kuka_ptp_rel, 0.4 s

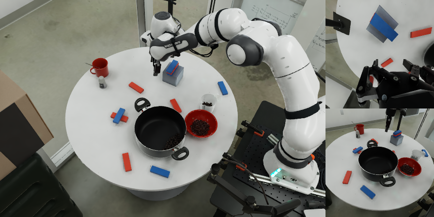R joints -20 52 8 -80 -5 138 -52, 740 -159 144, 13 4 -99, -67 74 -6, 88. Camera 170 679 1243, 30 -48 -82, -85 -53 1

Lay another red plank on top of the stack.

PTP_REL {A1 5.15, A2 2.67, A3 -3.64, A4 2.17, A5 3.16, A6 3.80, A7 17.46}
GRIP(88.2)
